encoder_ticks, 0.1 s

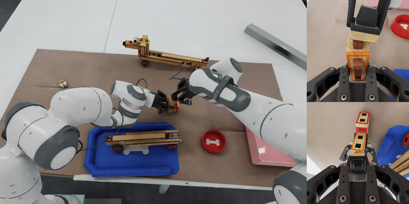R joints 25 1 -4 -125 44 136 72, 524 -97 157, 10 54 -84, -97 -13 -20, 31. L joints -33 24 -8 -113 -91 148 122, 530 -81 64, 13 -81 -57, -99 -16 1, 32. Camera 0 -1 975, 51 1 -86, 6 -100 2
2329,2062,2007,625,2545,3598,2866,31,1677,2317,1954,766,1015,3727,3435,32

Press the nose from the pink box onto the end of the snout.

2330,2062,2008,617,2551,3613,2860,0,1677,2317,1954,766,1015,3727,3435,0
